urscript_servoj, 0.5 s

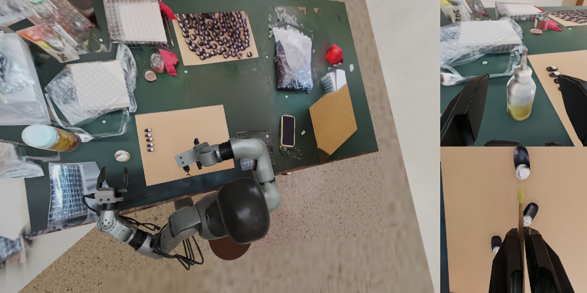R joints -122 -14 89 1 82 70 23, 199 46 62, -2 3 -100, 98 19 -1, 4. L joints 22 30 57 -15 -43 17 -55, 191 341 120, 97 -20 -14, -20 -98 2, 61. Camera 176 168 847, 5 -29 -95, -17 -95 28
servoj([-2.1334, -0.2385, 1.5484, 0.0191, 1.4260, 1.2179, 0.4041]) # right
rq_move(243) # right
servoj([0.3888, 0.5180, 1.0006, -0.2543, -0.7423, 0.2914, -0.9642]) # left
rq_move(63) # left

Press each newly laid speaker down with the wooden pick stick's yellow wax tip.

servoj([-2.1531, -0.1094, 1.5905, 0.1475, 1.3553, 1.1966, 0.4835]) # right
rq_move(255) # right
